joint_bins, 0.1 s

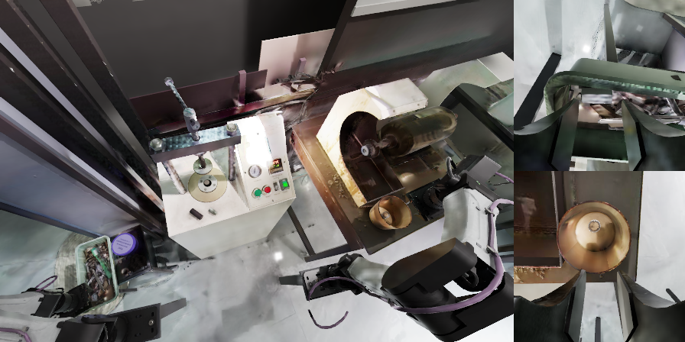R joints -57 76 58 -42 12 20, 145 -576 141, 9 -53 -85, -98 -18 0, 34. L joints 69 173 69 22 -7 -44, 107 571 -338, -6 15 -99, 92 39 0, 45. Camera 52 -1 732, 43 -17 -89, -20 -98 10

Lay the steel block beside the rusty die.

128 128 128 128 128 128 98 128 130 129 128 128 128 132
